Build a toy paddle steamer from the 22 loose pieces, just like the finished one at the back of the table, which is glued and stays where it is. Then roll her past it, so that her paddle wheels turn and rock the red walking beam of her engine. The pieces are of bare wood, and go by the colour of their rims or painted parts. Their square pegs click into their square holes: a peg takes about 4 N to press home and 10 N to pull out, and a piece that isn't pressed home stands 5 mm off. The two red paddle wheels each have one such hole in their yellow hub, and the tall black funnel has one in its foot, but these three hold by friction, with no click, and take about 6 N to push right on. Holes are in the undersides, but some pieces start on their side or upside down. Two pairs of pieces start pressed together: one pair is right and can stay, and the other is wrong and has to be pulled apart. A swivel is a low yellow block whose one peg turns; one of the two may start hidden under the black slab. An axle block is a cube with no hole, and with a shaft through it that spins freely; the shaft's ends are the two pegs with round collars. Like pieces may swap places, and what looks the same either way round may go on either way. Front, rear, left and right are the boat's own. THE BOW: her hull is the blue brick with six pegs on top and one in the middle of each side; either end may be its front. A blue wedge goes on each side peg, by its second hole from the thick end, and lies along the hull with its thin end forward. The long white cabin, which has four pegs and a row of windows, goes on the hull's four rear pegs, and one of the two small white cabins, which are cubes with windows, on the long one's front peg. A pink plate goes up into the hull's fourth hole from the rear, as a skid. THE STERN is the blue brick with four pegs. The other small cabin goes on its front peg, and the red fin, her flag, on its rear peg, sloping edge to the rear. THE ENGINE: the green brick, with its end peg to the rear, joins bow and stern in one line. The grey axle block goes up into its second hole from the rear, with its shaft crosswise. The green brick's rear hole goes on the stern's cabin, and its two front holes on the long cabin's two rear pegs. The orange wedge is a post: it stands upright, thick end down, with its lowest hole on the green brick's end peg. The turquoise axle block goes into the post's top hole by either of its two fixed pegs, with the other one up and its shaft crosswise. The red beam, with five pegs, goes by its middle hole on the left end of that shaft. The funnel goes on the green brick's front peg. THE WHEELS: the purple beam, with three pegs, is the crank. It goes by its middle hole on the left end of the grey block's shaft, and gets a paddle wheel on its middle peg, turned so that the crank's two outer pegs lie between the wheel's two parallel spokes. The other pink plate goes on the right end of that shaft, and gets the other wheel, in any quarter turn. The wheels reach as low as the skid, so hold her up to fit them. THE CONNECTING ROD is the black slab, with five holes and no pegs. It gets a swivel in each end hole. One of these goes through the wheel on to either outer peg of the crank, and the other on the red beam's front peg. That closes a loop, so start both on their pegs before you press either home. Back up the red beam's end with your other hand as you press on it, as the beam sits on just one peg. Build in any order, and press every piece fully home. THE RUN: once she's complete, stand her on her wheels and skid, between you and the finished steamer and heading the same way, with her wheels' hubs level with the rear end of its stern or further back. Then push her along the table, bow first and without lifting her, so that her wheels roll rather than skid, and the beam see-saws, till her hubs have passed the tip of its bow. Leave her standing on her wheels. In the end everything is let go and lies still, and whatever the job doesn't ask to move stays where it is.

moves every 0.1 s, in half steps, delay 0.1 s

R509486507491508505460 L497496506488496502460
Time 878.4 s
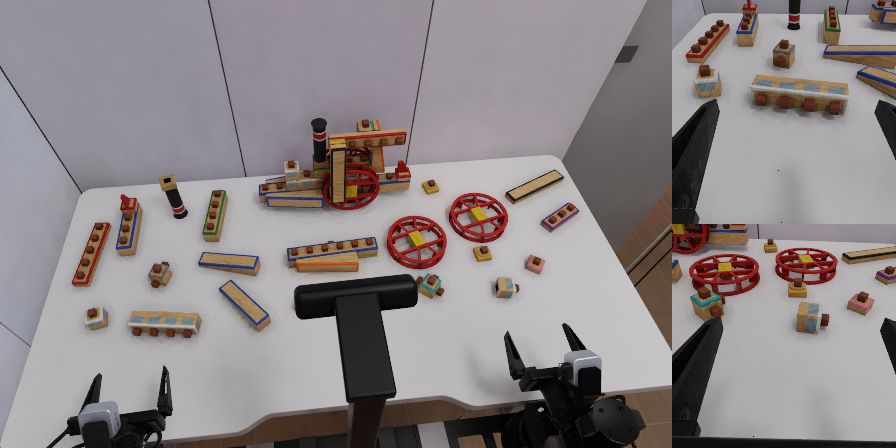C551 R583680339488503599599499512097 L419681321486505599599500514097

R520472515485514510460 L495490509477494503460
R528458532476522511471 L485486520463490503472
R527454544470524514490 L484488530455490502491
R542452578459538517500 L467494554438486494500
R553452606453544518500 L442502571425478490500
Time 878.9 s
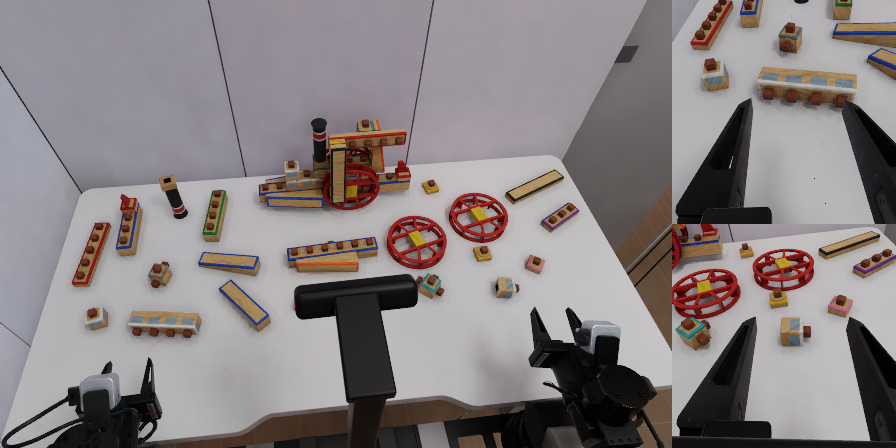C551 R589670345502515599599510496055 L417677325481526595598506518055

R553472622453544518500 L435516578425486486500
R543488631456540514500 L431528580430490483500
R546514643456542512500 L407546583430484477500
R549532650458542511500 L392560583431482471500
R551558652459542509500 L385578578436484467500
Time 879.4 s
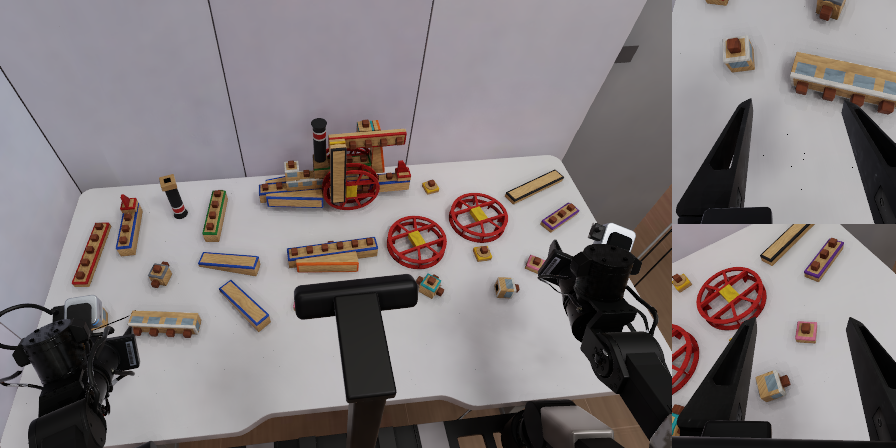C551 R600661369530540586590518460055 L406678338477563574597508524055

R553576650461542507500 L380592573440484466500
R552598640463540503500 L397598559453486472500
R552612630466538502500 L419598550466490479500
R550626613468534500500 L456576531479496487500
R548630599472532498500 L486546514491498493500
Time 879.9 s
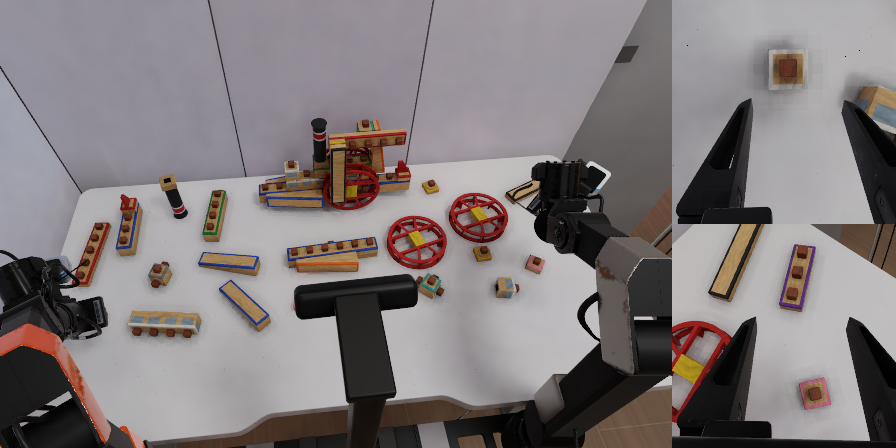C551 R612674400553558562571511430055 L387692351483585550595501530055

R543624576476526499500 L495516507
R538616561480520499500 L499506504
R535590541486512498500
R531566528492506499500
R518534514
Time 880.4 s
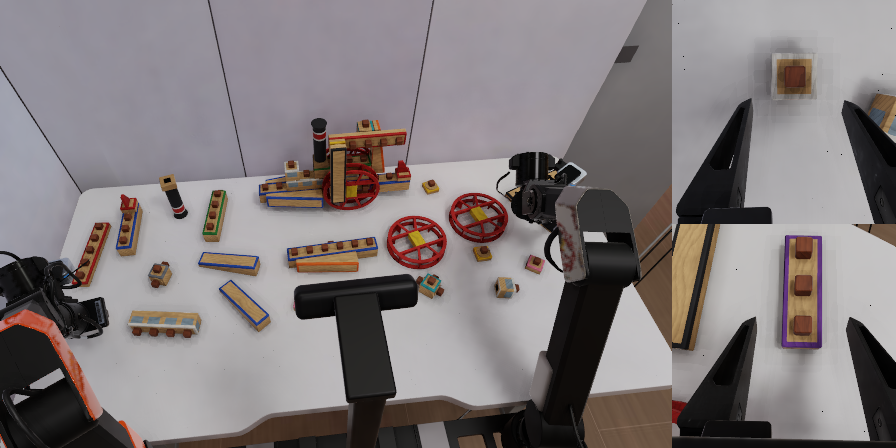C551 R621697416562564544558500418055 L386696352484586548595500531055

R509514505
R504504501
hold
hold
hold
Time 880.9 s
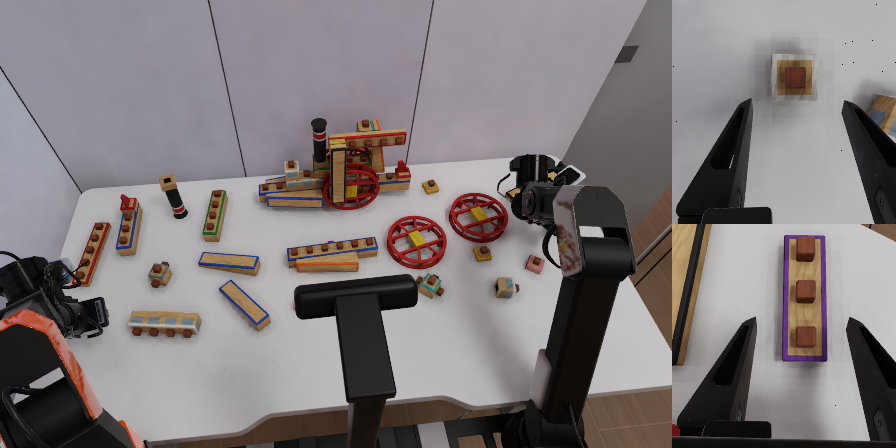C551 R622700417563565543557500418055 L386696352484586548595500531055

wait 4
R507508505
R517518508
R521520507
R520524505
R517522508
R519522513
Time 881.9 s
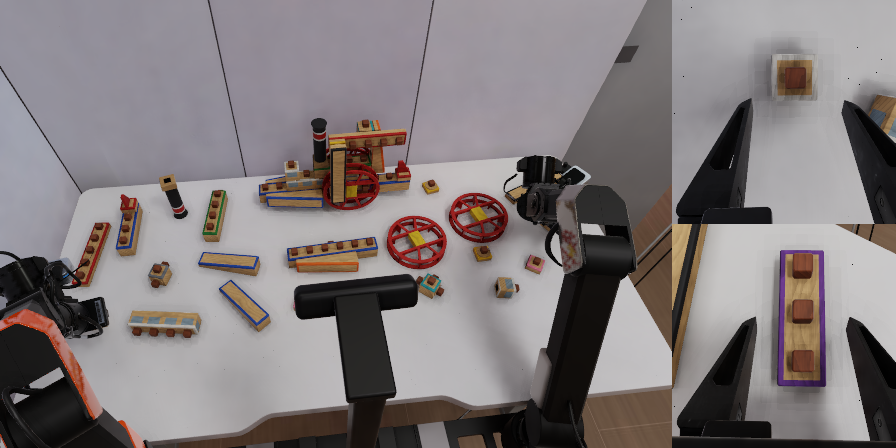C551 R626702419563564544557500418055 L386696352484586548595500531055

R519522513
R517520512
R509514507
R502508502
hold
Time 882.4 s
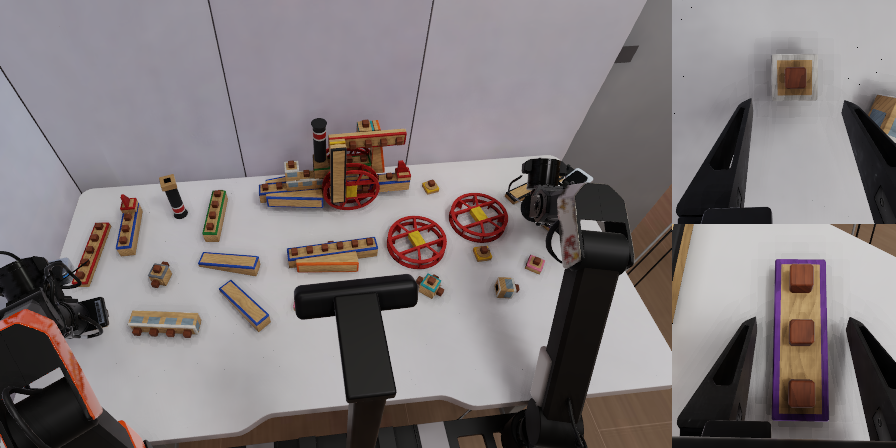C551 R630706421563564543557500418055 L386696352484586548595500531055

hold
hold
R500502502
R500504502
hold
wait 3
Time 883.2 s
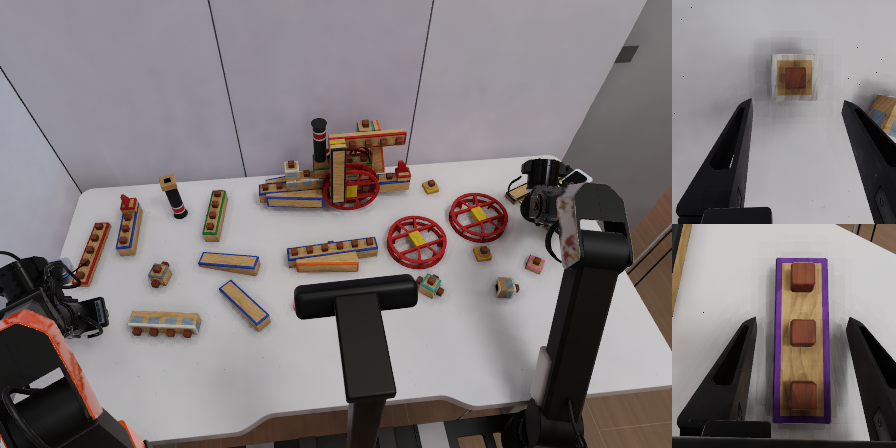C551 R630706421563564543557500418055 L386696352484586548595500531055

R500500500500500502460
R500500500502500502460
R500500500500500500460
R500500498500500500470
R500500498500500500470
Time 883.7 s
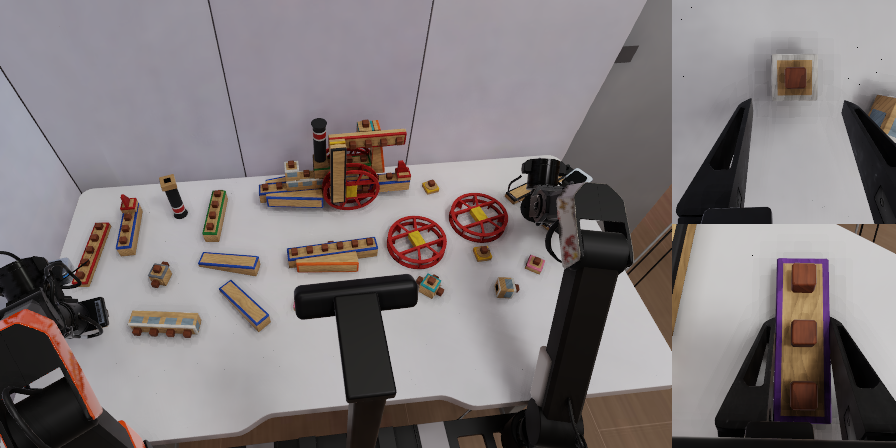C551 R629706422563565544557500418031 L386696352484586548595500531055

R500500498500500500470
R502480498
R503462496498502498490
R502456498
R501452504
R500470502
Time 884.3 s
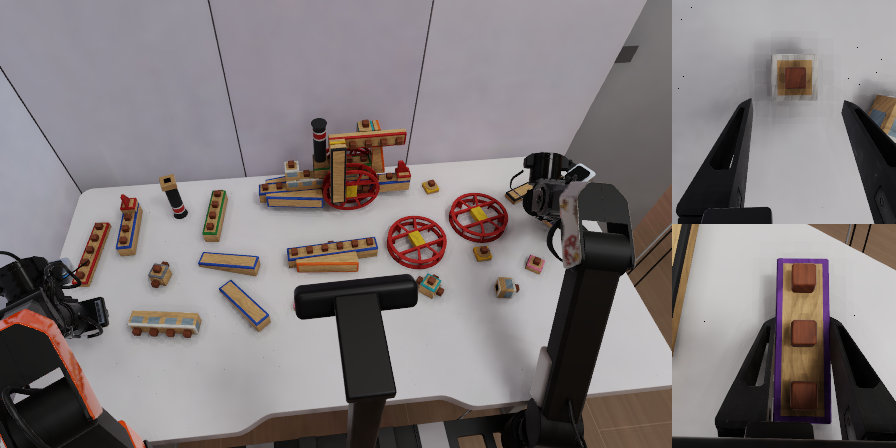C551 R630702421563565542556498417031 L386696352484586548595500531055

R500484500
R500494500
R500496500
R500494500
R500494500
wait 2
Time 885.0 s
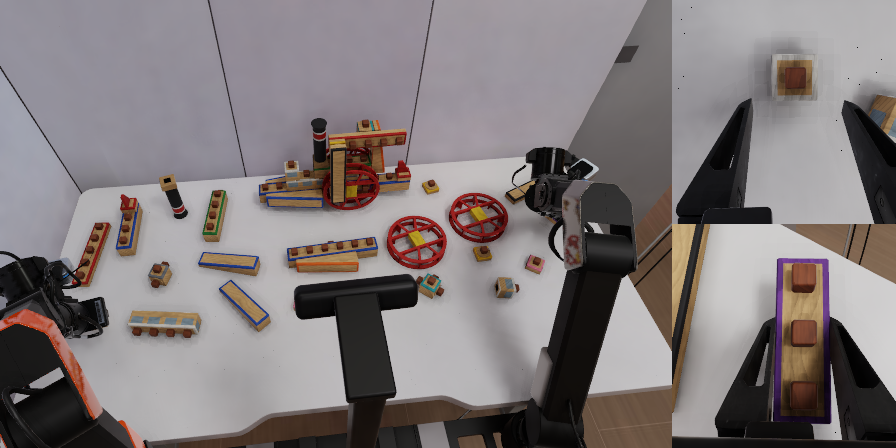C551 R630699421563565542556499417031 L386696352484586548595500531055

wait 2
R474498484502496502490
R448494469502494502490
R430498452502492502490
R430502447504492503490
R459522462
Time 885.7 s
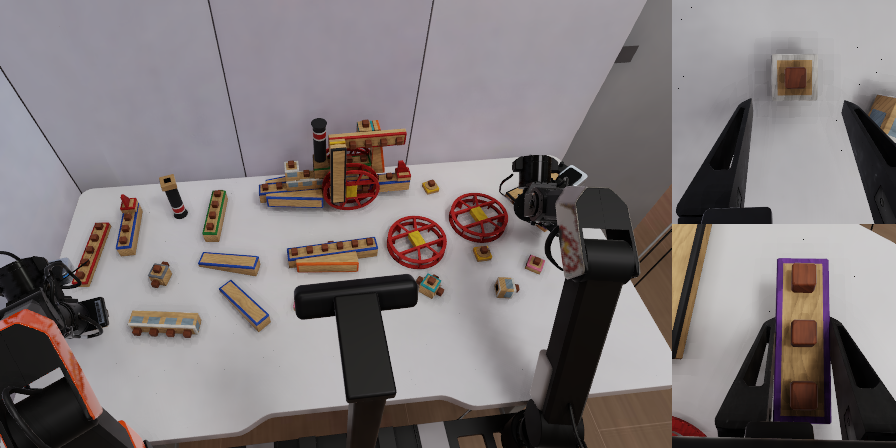C551 R620699415561565545559500419031 L386696352484586548595500531055

R484538484
R499530494
R499522494
R500510498
R500506500
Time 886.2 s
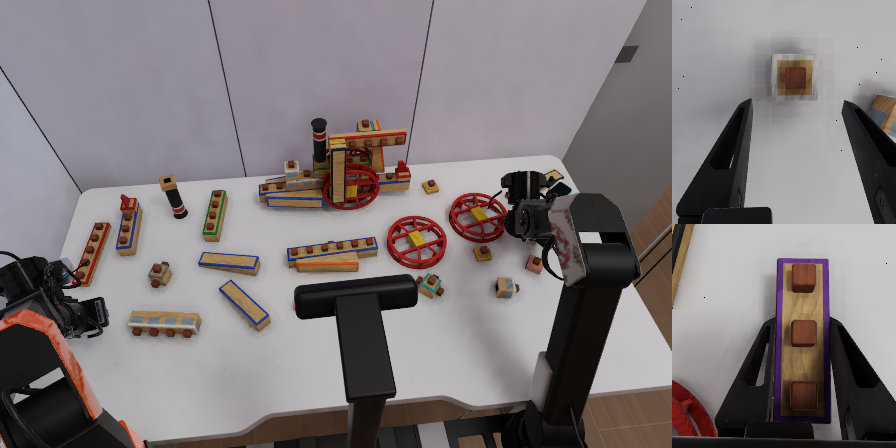C551 R617703411560565547561501420031 L386696352484586548595500531055

R500504500
R500504498
hold
hold
hold
hold
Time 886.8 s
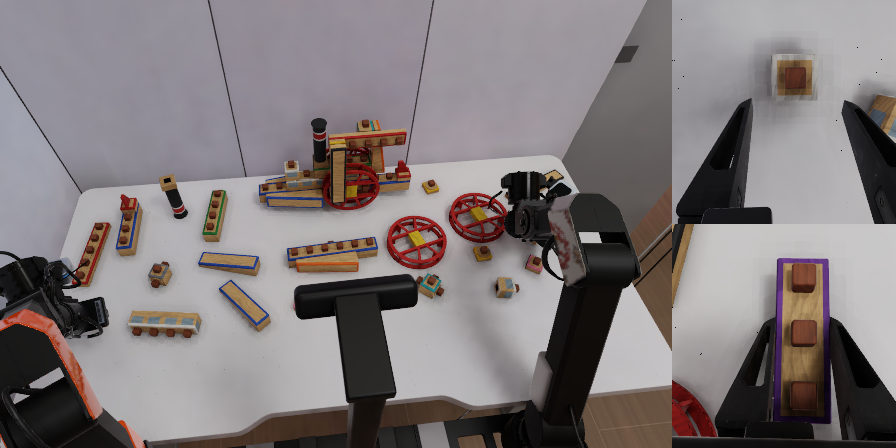C551 R617704411560565547560502420031 L386696352484586548595500531055

R502506498
R504512497
R504516497
R504516497
R502510498
R502506500
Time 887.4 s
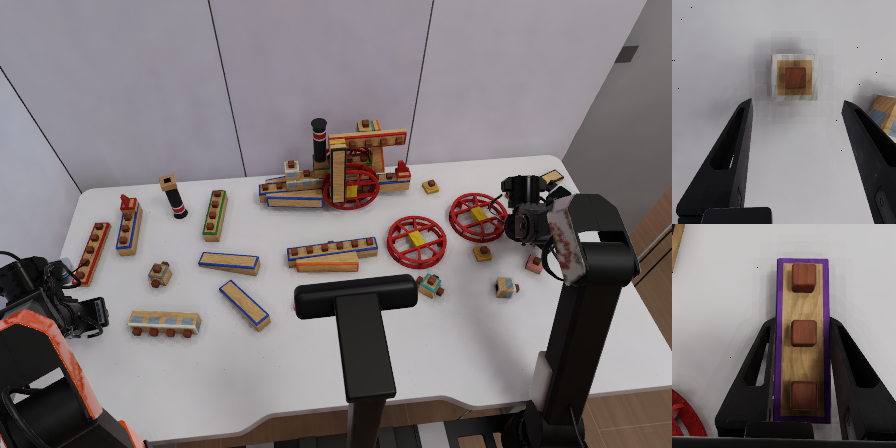C551 R617706411560564547560502420031 L386696352484586548595500531055

hold
hold
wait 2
R500502500498500500522
R500502500498500500522
R500502500500500500518
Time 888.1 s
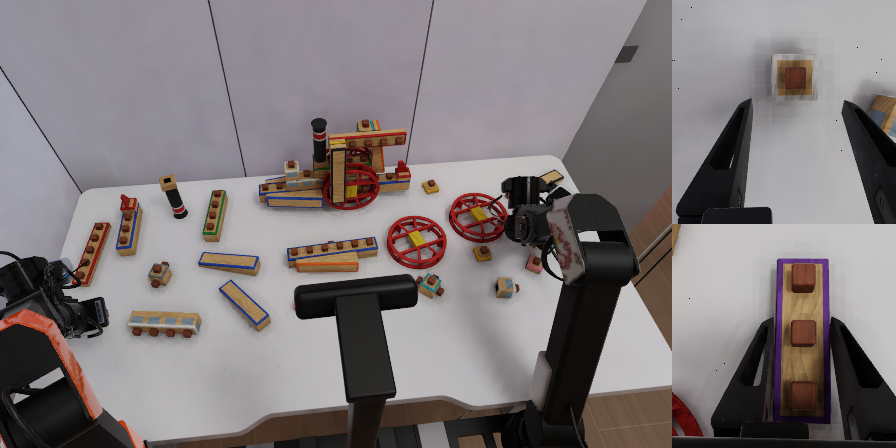C551 R617706411560565547560502420041 L386696352484586548595500531055

hold
hold
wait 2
R481478487
R463456477
R443446487492480503500
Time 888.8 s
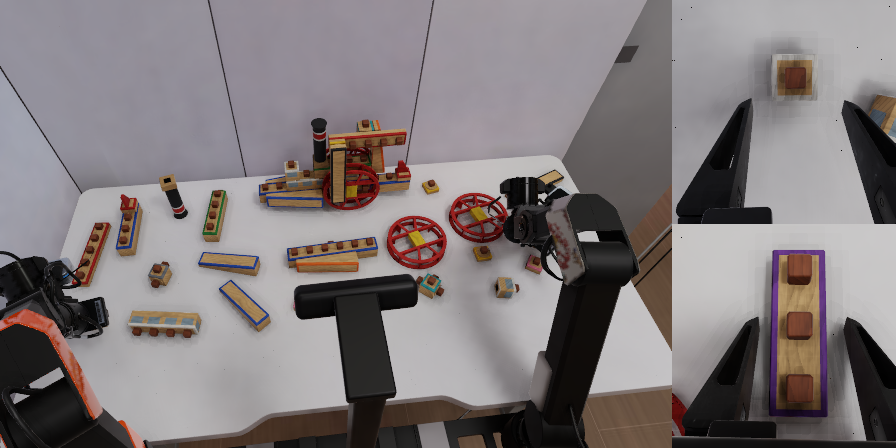C551 R616706409561566545560500420052 L386696352484586548595500531055

R441442502483464506500
R446446515475448509500
R448450526470434512500
R448456526472430512500
R449466520476428511500
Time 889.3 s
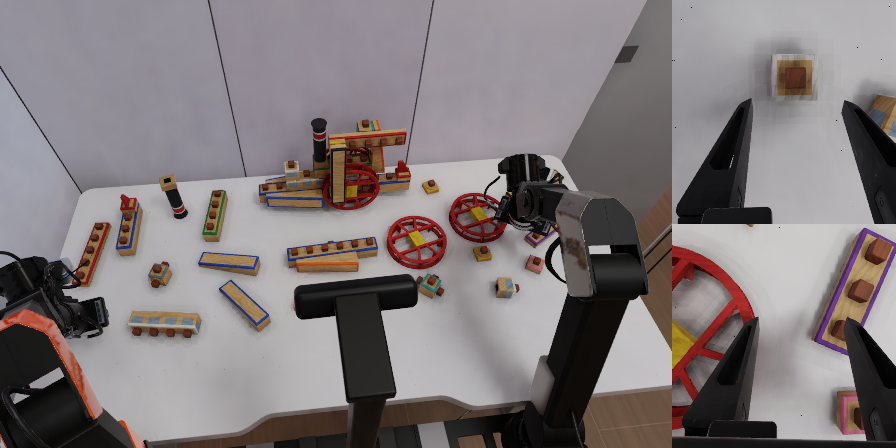C551 R601696411533580550589491455052 L386696352484586548595500531055

R442478513482424512500
R442486509488424513500
R449494503492432511500
R453496504496440512500
R466516510499464508500
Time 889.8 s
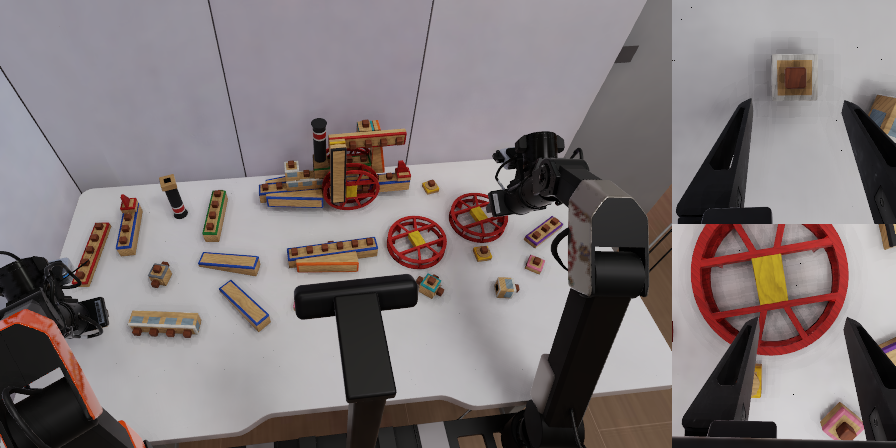C551 R586690413490587548597498523052 L386696352484586548595500531055

R479534519499486504500
R488530513498494502500
R492518503
R496508499
R496504499
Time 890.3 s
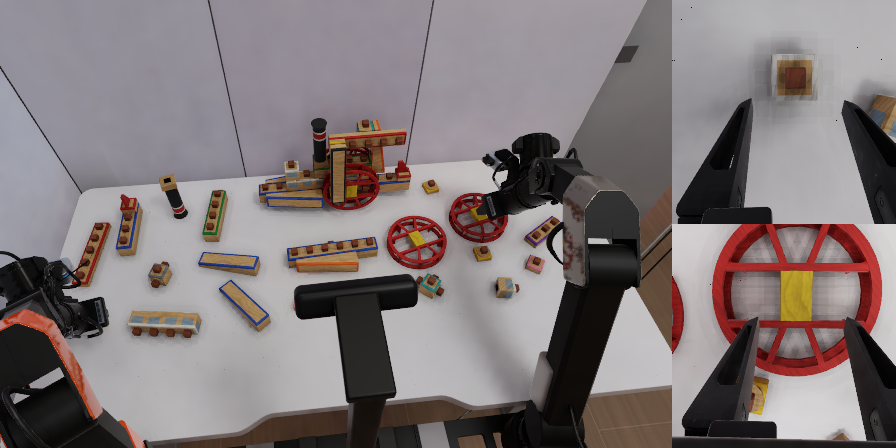C551 R583694415483587546594501534052 L386696352484586548595500531055

R496502499
R496500499
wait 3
R499512504500500500494
R497526510500502500494
R496532512
